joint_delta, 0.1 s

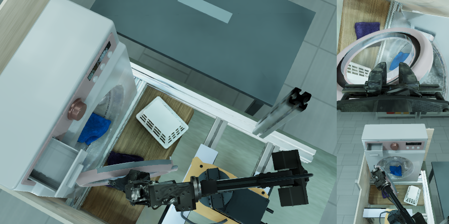R joints 34 -37 32 -11 68 107, 192 98 322, 47 7 -88, 83 30 47, 19. Camera 86 94 1147, 11 -22 -97, -89 -46 0

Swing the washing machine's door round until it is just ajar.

R381493506588475339501
